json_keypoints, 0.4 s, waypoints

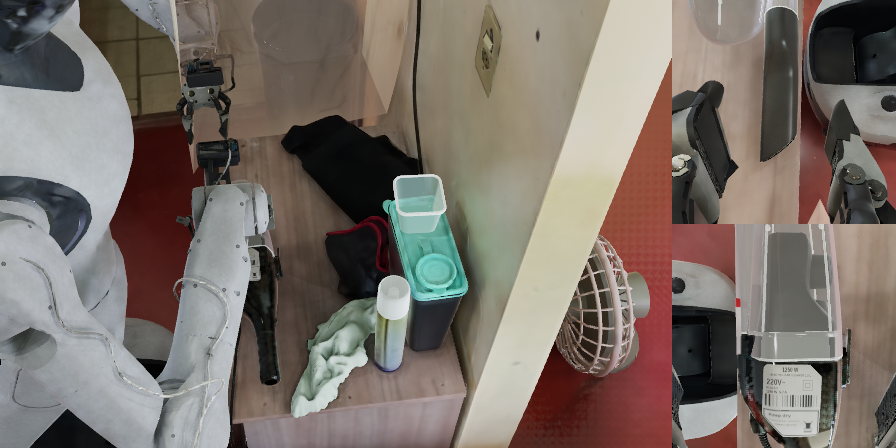R 249 105 175, 0 61 -79, 100 0 0, 120. L 206 372 102, 2 -86 -52, -100 -2 1, 55. Camera 286 -775 1257, 10 61 -79, 99 -15 0
{"right": {"points": [249.1, 31.4, 269.7, 179.3, 105.3, 175.1, 318.9, 104.8, 174.8]}, "left": {"points": [203.6, 474.8, 163.6, 167.9, 371.3, 101.7, 243.3, 373.0, 101.3]}}

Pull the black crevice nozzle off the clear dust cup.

{"right": {"points": [246.4, 45.6, 273.9, 176.2, 119.6, 179.3, 316.8, 119.2, 179.1]}, "left": {"points": [201.2, 483.9, 161.2, 165.6, 378.7, 102.4, 240.4, 380.0, 102.4]}}
